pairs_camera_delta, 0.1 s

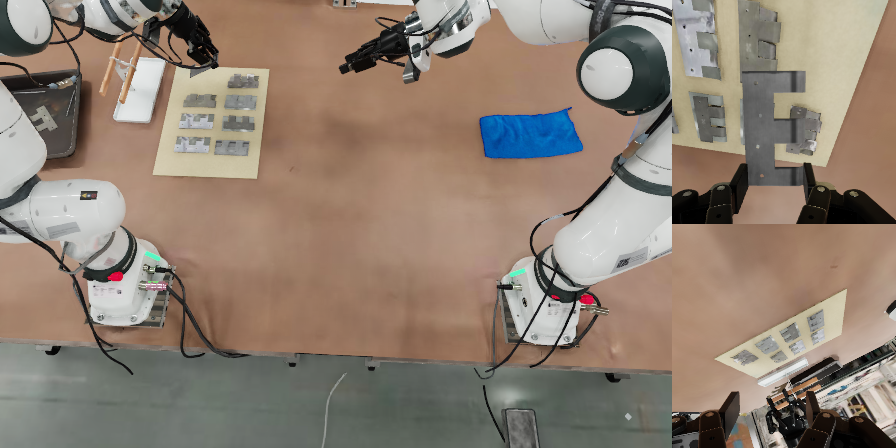R 25 -415 1080, -85 19 49, -26 66 -71, 62. L -347 -472 1181, 39 36 85, -10 -90 43, 51. Camera 1067, 2 -37 -93

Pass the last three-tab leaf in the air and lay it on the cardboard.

R: position x=+33 y=-2 z=-4 rotation rx=-0.5 ry=+8.3 rz=-2.2 grip=+1 | L: position x=-15 y=-12 z=+37 rotation rx=+2.8 ry=-10.0 rz=+8.4 grip=-19
